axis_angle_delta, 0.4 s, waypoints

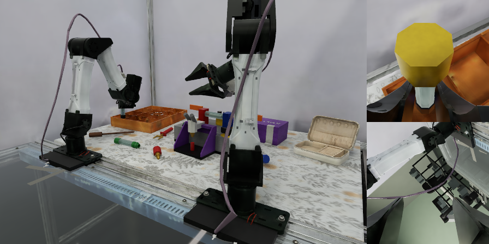R 228 -38 254, -13 85 -51, -40 -51 -76, 54. L 393 480 106, 46 87 -18, 88 -48 -6, 21. Camera -482 -471 350, 81 53 -26, 55 -84 -1

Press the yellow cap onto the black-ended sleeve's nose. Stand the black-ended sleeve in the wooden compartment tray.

right position: 0.0 0.0 0.0; gripper: 5.4
left position: 0.0 0.0 0.0; rotation: 0.46 0.88 -0.13 0.2; gripper: 0.0
